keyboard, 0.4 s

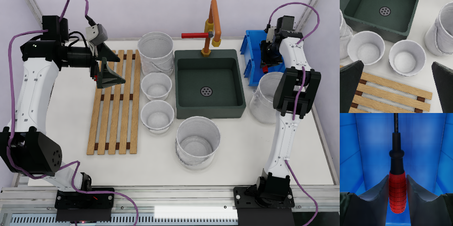R 398 888 724, -2 88 47, 100 3 -1, 21. L -162 624 497, 91 33 23, 27 -9 -96, 87. Camera 943, -1 88 48, 100 1 0

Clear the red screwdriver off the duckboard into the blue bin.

R> a1 f12 x21 L> r1 s1
